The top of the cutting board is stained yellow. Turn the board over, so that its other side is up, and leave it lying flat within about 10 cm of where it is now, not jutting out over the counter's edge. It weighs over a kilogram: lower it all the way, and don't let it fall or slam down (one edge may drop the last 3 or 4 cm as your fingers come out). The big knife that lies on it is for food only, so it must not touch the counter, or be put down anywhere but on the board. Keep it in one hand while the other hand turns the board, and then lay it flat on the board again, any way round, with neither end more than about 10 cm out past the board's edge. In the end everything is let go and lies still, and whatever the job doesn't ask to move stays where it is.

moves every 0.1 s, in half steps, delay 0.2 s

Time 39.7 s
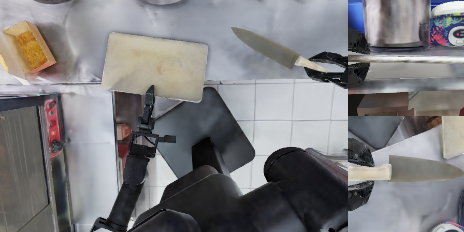C600 R600686268450583525543499590026e611598176 L466706249511524596496597476014e436642117

L504464507508502500490
L502468511508500500490
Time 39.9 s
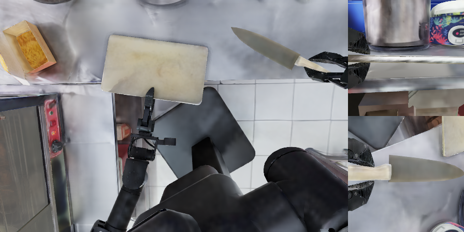C600 R600686268450583525543499590026e611598176 L466704247512526596496597475014e435641115

L502472511507500499490
L504472513507500499490
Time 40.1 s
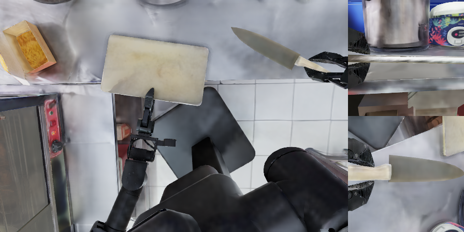C600 R600686268450583525543499590026e611598176 L466704247512526596496597475014e435641115

L502472514510500499490
L501472513510500499490
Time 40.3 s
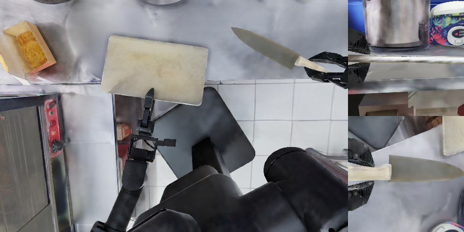C600 R600686268450583525543499590026e611598176 L466704247512526596496597474014e435641115

L501478510507500499490
L500488506
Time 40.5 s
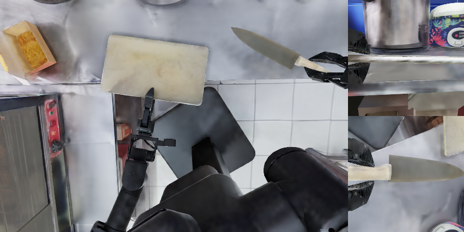C600 R600686268450583525543499590026e611598176 L466702247512524596496597476014e435641115

L501492504
L500494503
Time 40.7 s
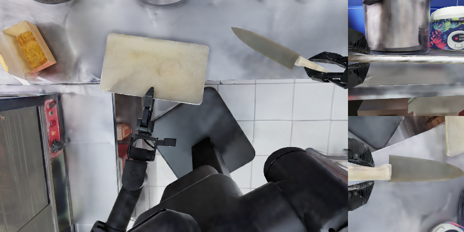C600 R600686268450583525543499590026e611598176 L466701248512523597497597477014e435641115

L500496503
hold
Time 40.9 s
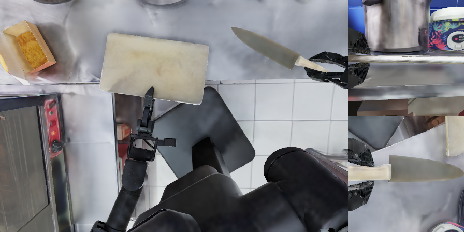C600 R600686268450583525543499590026e611598176 L466701248512522597497597478014e435641115

hold
hold
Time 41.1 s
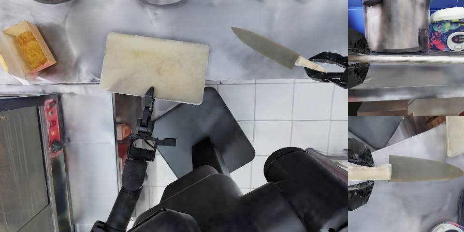C600 R600686268450583525543499590026e611598176 L466700248512522597497598478014e435641115

hold
L500494497496508501490
L499488496494514503490
L496474493491528505490
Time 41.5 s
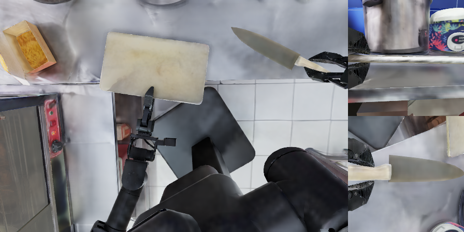C600 R600686268450583525543499590026e611598176 L466700248513522597497597478014e434641115

L492464491490538507490
L489454491488548511490
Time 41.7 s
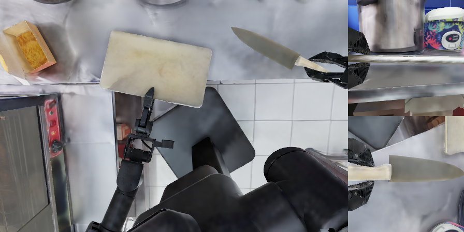C600 R600686268450583525543499590026e611598176 L467699247520525595494597475014e429639115

L486450494487552512490
L486448500487552515490
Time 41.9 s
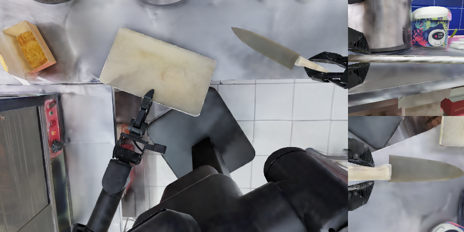C600 R600686268450583525543499590026e611598176 L468696246530529591490596473014e422636115

L484450507488552517490
L484450512488550517490
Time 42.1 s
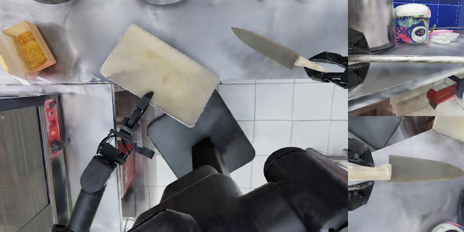C600 R600686268450583525543499590026e611598176 L468691243550537578478593470014e410630120

L485454517484548518490
L489454524484546521490
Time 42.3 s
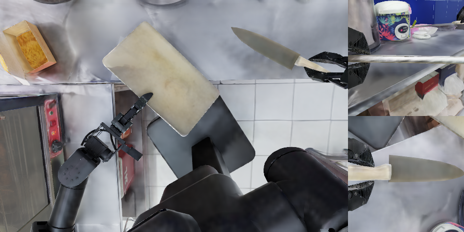C600 R600686268450583525543499590026e611598176 L468687243560541568470591471014e404627125

L498446532484546521490
L500440541484544524490e491480657
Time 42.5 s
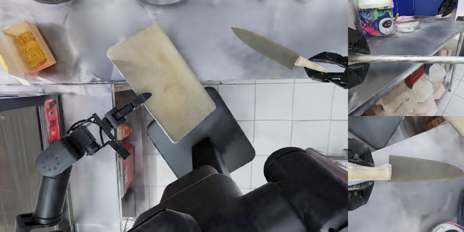C600 R600686268450583525543499590026e611598176 L468683242570552549455585473014e398625138

L503438544484544526490e499460666
L507424551482538531490
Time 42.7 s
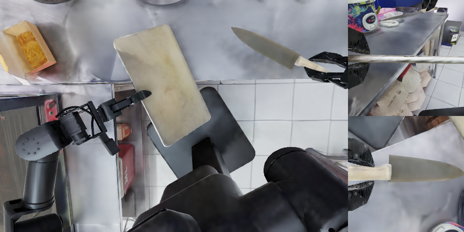C600 R600686268450583525543499590026e611598176 L468678244572561532444579476014e397624153

L507414554479534536490
L503402555479524542490
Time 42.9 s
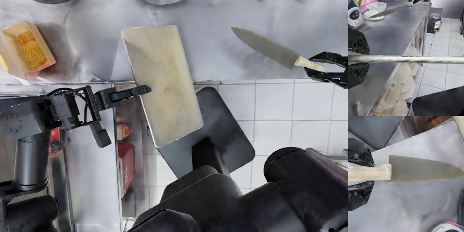C600 R600686268450583525543499590026e611598176 L469672248570570516433571481014e397619169

L498394554480514546490
L491400546480494546490
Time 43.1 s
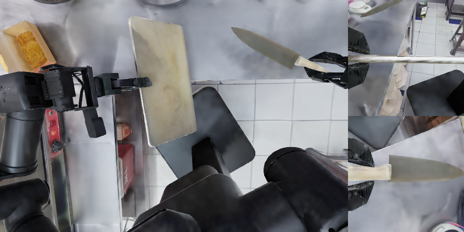C600 R600686268450583525543499590026e611598176 L471663252561579503422560484014e398609185

L489410541482478545490e518410552
L482434525483466538490e505432523
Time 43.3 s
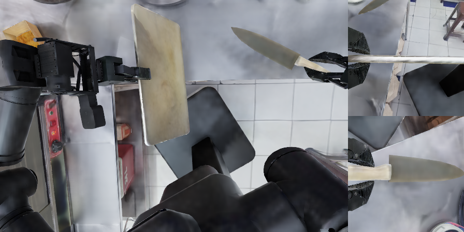C600 R600686268450583525543499590026e611598176 L472652257547588495413546482014e401597197

L485450517484456529490
L477472505484452526490
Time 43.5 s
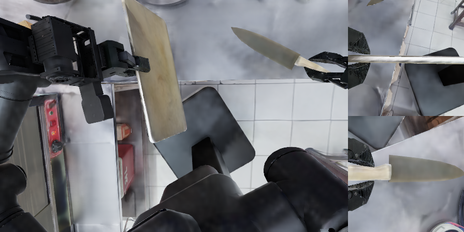C600 R600686268450583525543499590026e611598176 L471644261534594493409531471014e402589201

L474484502484450524490
L475496496481448521490
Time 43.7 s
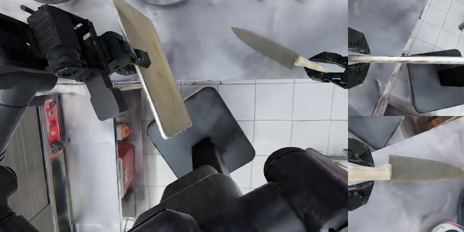C600 R600686268450583525543499590026e611598176 L471640263526596493413520454014e402584202

L473502495480448519490e500456503
L475510491478448515490e505460506
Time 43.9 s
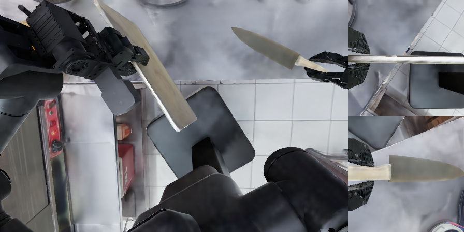C600 R600686268450583525543499590026e611598176 L470639263520598492422511438014e402580202

L473514492480448516490
L472520491477446513490
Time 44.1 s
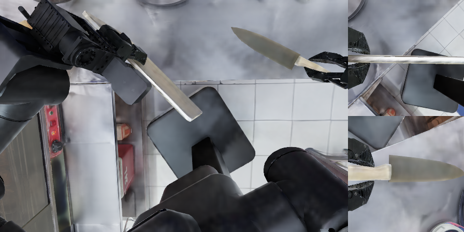C600 R600686268450583525543499590026e611598176 L469640263517598489435503424014e402577203

L479522487474446511490
L481526485473446506490
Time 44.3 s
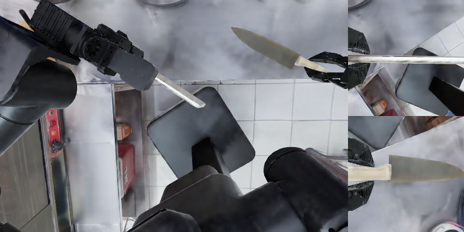C600 R600686268450583525543499590026e611598176 L467642263514598487451495413014e404574204

L481528488472446505490
L482530487469446502490e517506515
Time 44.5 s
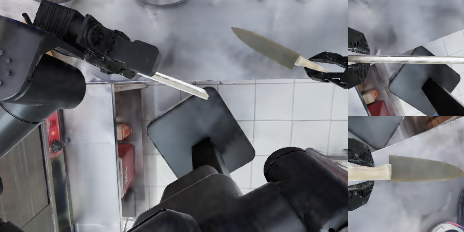C600 R600686268450583525543499590026e611598176 L466645262514597482469487406014e405575206

L486532483468448498490e518510513
L485526484466448496490
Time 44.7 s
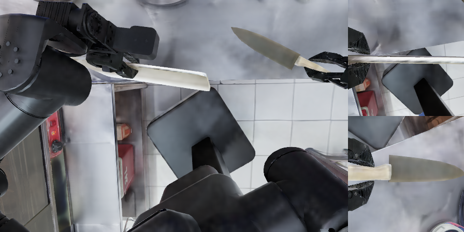C600 R600686268450583525543499590026e611598176 L465648262517596477488479403014e407575207

L488524487466446493490
L495522483465448486490
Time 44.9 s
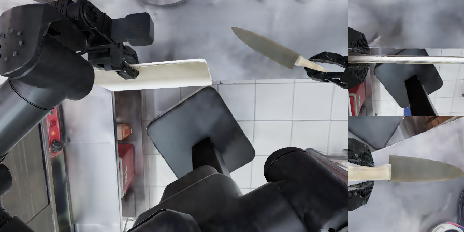C600 R600686268450583525543499590026e611598176 L464651261522593471505470405014e409576209

L499518482465450481490
L501520483465450478490
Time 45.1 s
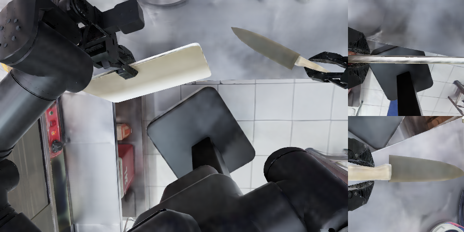C600 R600686268450583525543499590026e611598176 L462655261529590467522460411014e410579209

L502522482465450475490
L506528480467450471490
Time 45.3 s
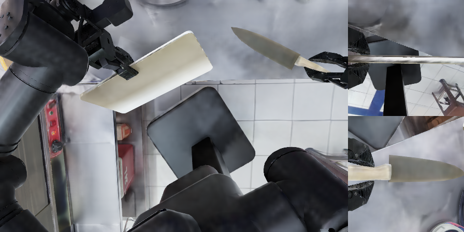C600 R600686268450583525543499590026e611598176 L462657260539585465534451420014e411583209

L506530480469450466490
L508532479472452461490
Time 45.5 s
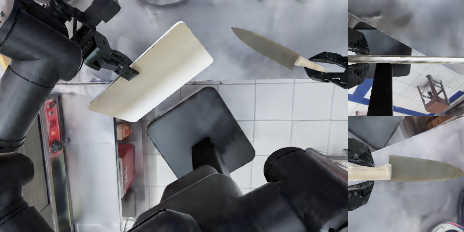C600 R600686268450583525543499590026e611598176 L462661259551578465543441432014e410588208

L511532479473452457490
L511536476476454454490
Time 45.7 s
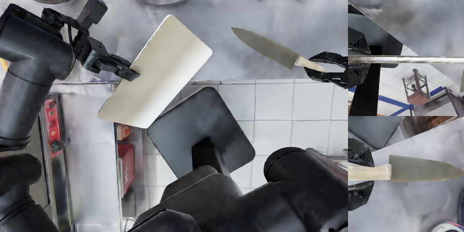C600 R600686268450583525543499590026e611598176 L462665258564570468548432444014e409595205

L512538475480454453490e481574439
L511538473485454451490
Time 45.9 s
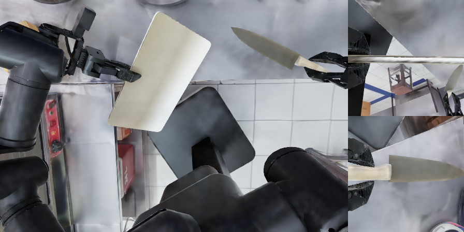C600 R600686268450583525543499590026e611598176 L462670257576560475547423457014e407602201

L507538472486454450490
L505538465492452450490
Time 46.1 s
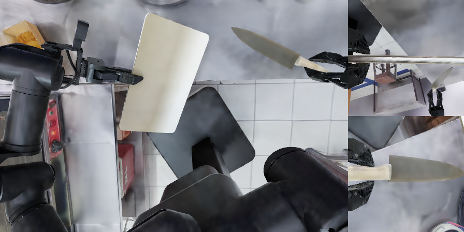C600 R600686268450583525543499590026e611598176 L463676255586549486543416468014e405610194

L505538462497450450490
L501532455500450453490
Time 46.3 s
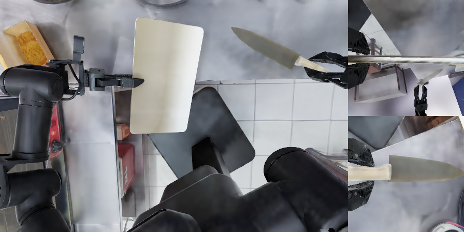C600 R600686268450583525543499590026e611598176 L463682253593537499536410476014e404618185

L503530451501450455490
L500522448506448459490
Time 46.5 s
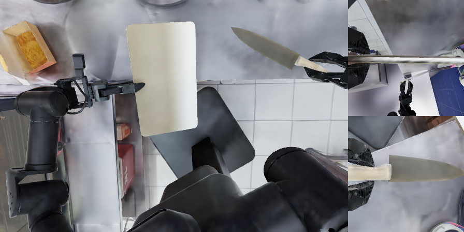C600 R600686268450583525543499590026e611598176 L462686251595528512530407480014e404624177

L497516448507444466490
L497506450504444472490
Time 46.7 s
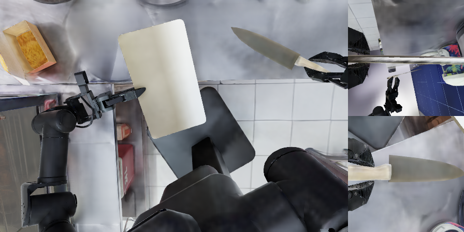C600 R600686268450583525543499590026e611598176 L462692246593514534521404484014e406632160

L501502455504444475490e562526356
L509498469501442480490e576518368
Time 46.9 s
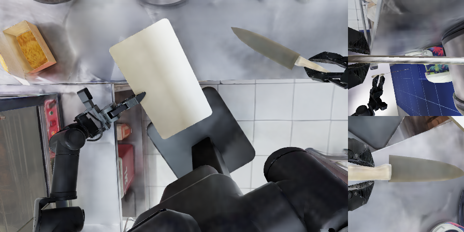C600 R600686268450583525543499590026e611598176 L461696242585507552517403486014e409636145

L515494481498440483490
L523488495496444484490
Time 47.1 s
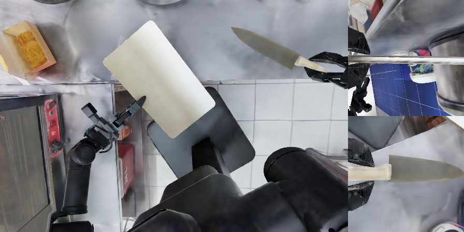C600 R600686268450583525543499590026e611598176 L461698239573505568517402489014e415638132

L530486505493446484490
L535480519491446484490
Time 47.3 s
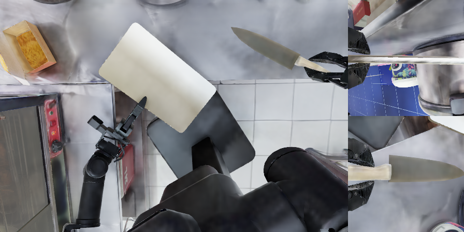C600 R600686268450583525543499590026e611598176 L461700239556506582517402496014e423639121

L537474528489444486490
L540472534491448484490e639506473
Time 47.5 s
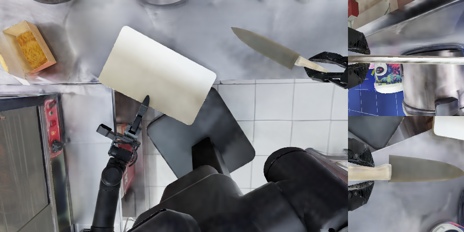C600 R600686268450583525543499590026e611598176 L463701241539510591515401505014e433640114

L541472535492454486490e636504496
L533488529495466489490
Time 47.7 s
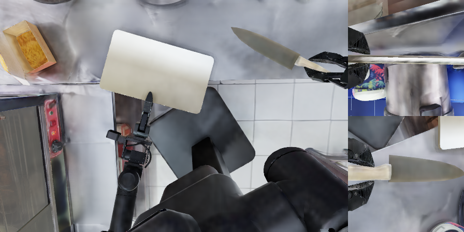C600 R600686268450583525543499590026e611598176 L465701244520516597511402514014e446641110

L526500522500476492490
L521514511503490494490
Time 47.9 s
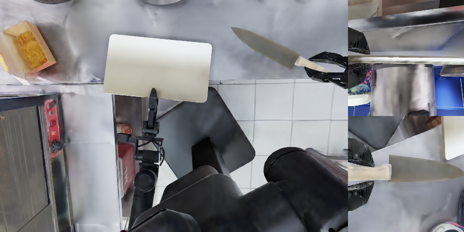C600 R600686268450583525543499590026e611598176 L468701248505521598505402521014e459641111

L518522502504498496490e491512520
L513514502509502497490e474512516
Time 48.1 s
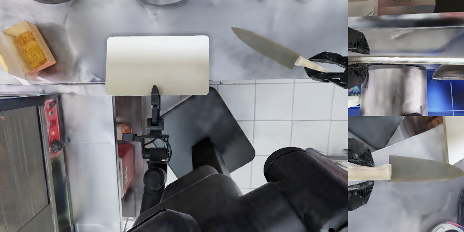C600 R600686268450583525543499590026e611598176 L469703250498523597501403523014e464642113

L510510502507504499490
L511508498
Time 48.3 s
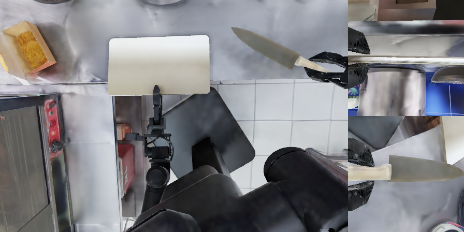C600 R600686268450583525543499590026e611598176 L469705250497523597500403523014e464643114

L511508495
L512506492
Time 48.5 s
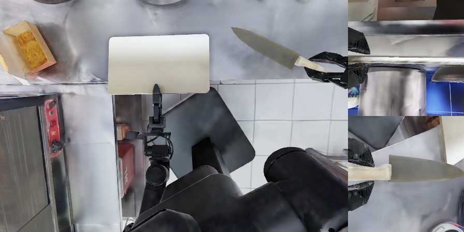C600 R600686268450583525543499590026e611598176 L469706251498521598500402521014e463644116

L512504492e487502501
L513504491e487502498
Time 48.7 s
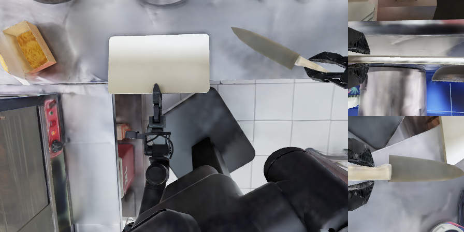C600 R600686268450583525543499590026e611598176 L469706251498521598500402521014e462644116

L513504491
L512504492
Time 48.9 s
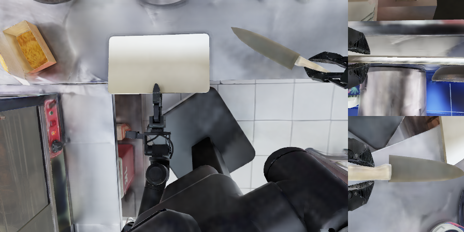C600 R600686268450583525543499590026e611598176 L469706251498521598500402521014e461644116

L510504493
L509502495
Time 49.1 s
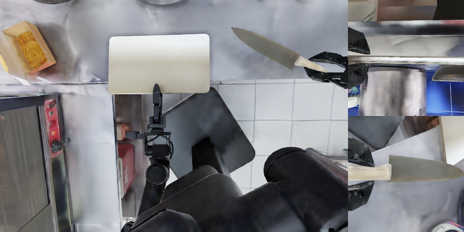C600 R600686268450583525543499590026e611598176 L470706251498520598500402520014e461644116

L507502496
L503502497
